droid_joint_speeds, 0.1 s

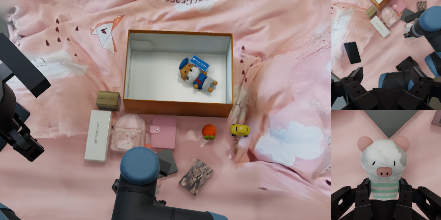R joints -184 -109 158 -129 -87 16, 186 -15 27, -16 6 -99, -34 -94 0, 43. L joints -213 -125 97 -62 -89 8, 242 157 462, 0 0 -100, -65 -76 0, 85. Camera 83 -93 1071, 33 3 -94, 8 -100 0

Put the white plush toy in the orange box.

[-0.01, -0.12, -0.56, 0.69, -0.01, -0.06, 0.97, 0.00, 0.00, 0.00, 0.00, 0.00, 0.00, 0.00]
